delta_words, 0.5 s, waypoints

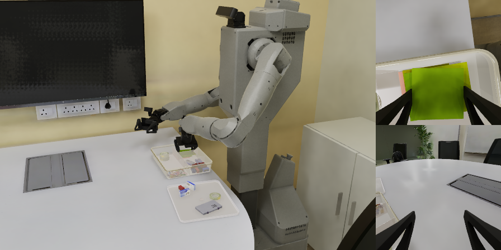R -255 742 1948, -42 9 -90, -91 1 42, 74. L -14 860 1925, -6 92 39, 97 -3 23, 75. Camera 888, 0 34 94, 100 0 0

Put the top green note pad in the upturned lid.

R left 1 up 3 near 1 tipaway 0 open 1 L up 25 away 1 tipaway 3 close 6
